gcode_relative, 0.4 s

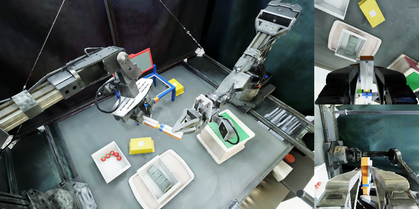R -70 74 263, -8 100 0, 0 0 100, 17. L 16 122 267, -23 -11 -97, 44 -90 0, 19. Camera -246 265 681, 53 -38 -76, -59 -81 0

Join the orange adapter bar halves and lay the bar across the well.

T1 G91 G1 X1.1 Y0.0 Z-0.5 A-0.1 B0.2 C-0.3 S0.1
T2 G91 G1 X-10.6 Y-5.1 Z-0.1 A0.0 B0.0 C0.0 S0.0
